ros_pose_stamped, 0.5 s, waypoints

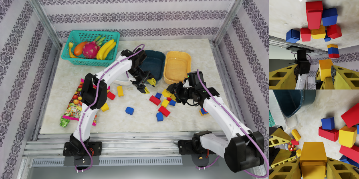R 254 -163 142, 40 58 -71, -45 -55 -70, 31. L 291 -65 129, -39 -60 -70, 79 -61 8, 45. Camera -164 10 939, 49 1 -87, -1 -100 -2
right_pose: {position: {x: 0.2538, y: -0.1626, z: 0.1415}, orientation: {x: -0.874, y: 0.299, z: -0.100, w: 0.369}}
right_gripper: {position: 0.0308}
left_pose: {position: {x: 0.2910, y: -0.0650, z: 0.1290}, orientation: {x: 0.833, y: 0.392, z: -0.333, w: 0.204}}
left_gripper: {position: 0.0455}

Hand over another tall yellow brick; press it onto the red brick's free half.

right_pose: {position: {x: 0.2128, y: -0.3117, z: 0.1673}, orientation: {x: -0.841, y: 0.517, z: -0.112, w: 0.118}}
right_gripper: {position: 0.0000}
left_pose: {position: {x: 0.2760, y: 0.0514, z: 0.1192}, orientation: {x: 0.978, y: 0.035, z: -0.132, w: 0.156}}
left_gripper: {position: 0.0459}
